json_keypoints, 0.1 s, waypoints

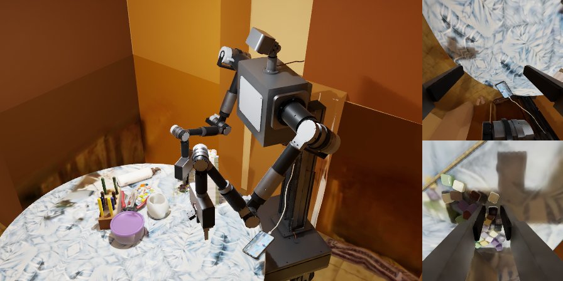R 360 -151 12, 1 0 -100, -70 -72 -1, 19. L 463 429 290, 0 2 -100, 0 -100 -2, 82. Camera 782 1414 1386, -28 -78 -56, -94 34 0
{"right": {"points": [358.5, -150.8, 132.1, 373.5, -136.8, 12.3, 346.1, -165.1, 12.0]}, "left": {"points": [463.1, 427.1, 409.7, 463.1, 378.5, 288.7, 463.5, 480.5, 290.8]}}

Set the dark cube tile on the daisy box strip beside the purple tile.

{"right": {"points": [356.3, -151.3, 131.0, 364.3, -144.2, 11.0, 350.3, -158.6, 10.9]}, "left": {"points": [463.3, 427.1, 409.5, 463.2, 378.6, 288.5, 463.5, 480.6, 290.6]}}
